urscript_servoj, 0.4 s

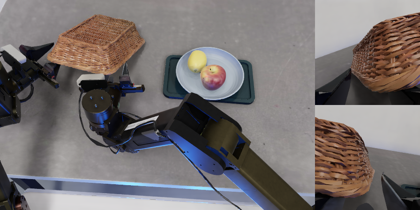R joints 64 146 95 53 67 -11, 403 137 104, 100 -7 -3, -6 -98 17, 43. L joints 19 121 40 80 53 11, 451 313 104, 83 -56 -4, -55 -82 -17, 43. Camera -109 2 720, 54 3 -84, 5 -100 0
servoj([1.1188, 2.5486, 1.6508, 0.9334, 1.1747, -0.1986]) # right
rq_move(126) # right
servoj([0.3392, 2.1168, 0.7050, 1.3908, 0.9252, 0.1991]) # left
rq_move(126) # left

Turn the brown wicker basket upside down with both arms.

servoj([1.1469, 2.5473, 1.6292, 0.5449, 1.1596, 0.2930]) # right
rq_move(123) # right
servoj([0.3918, 2.1631, 0.7533, 1.0346, 1.0895, 0.4034]) # left
rq_move(124) # left
